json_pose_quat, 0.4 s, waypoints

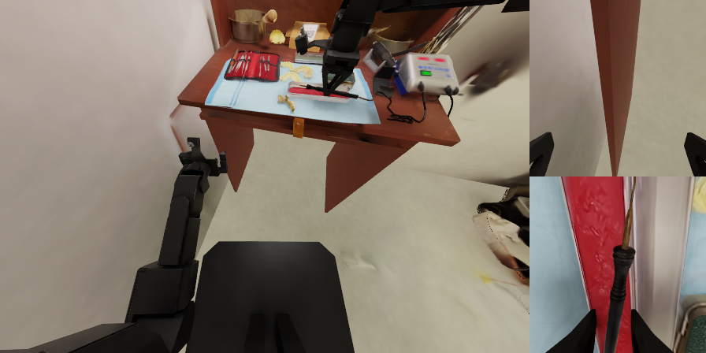R 626 -145 27, 0 0 -100, 97 -23 0, 27. L 559 222 -171, 94 -2 -34, -3 -100 -1, 99. Base. Camera 217 27 254, 50 -1 -87, 0 -100 1
{"right": {"position": [0.626, -0.145, 0.027], "rotation": [0.001, 0.783, 0.622, 0.001], "gripper": 0.027}, "left": {"position": [0.559, 0.222, -0.171], "rotation": [0.003, 0.818, -0.016, 0.575], "gripper": 0.099}, "base": [0.000, 0.000, 0.000]}

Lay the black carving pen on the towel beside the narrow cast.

{"right": {"rotation": [0.000, 0.783, 0.621, 0.001], "gripper": 0.001}}
